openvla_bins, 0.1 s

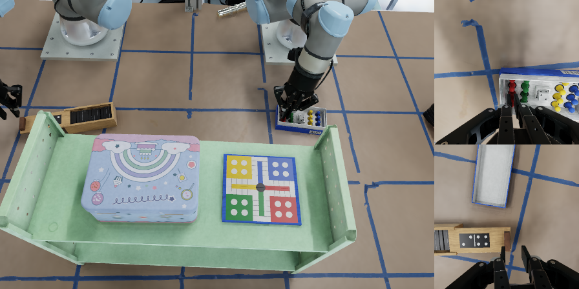R -546 -82 843, -4 49 87, -97 18 -14, 30. L 203 -90 942, -21 65 73, 98 19 11, 9. Camera 807, 5 -49 -87

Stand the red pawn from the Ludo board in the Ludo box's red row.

128 128 128 128 128 128 86 128 129 128 131 128 128 0
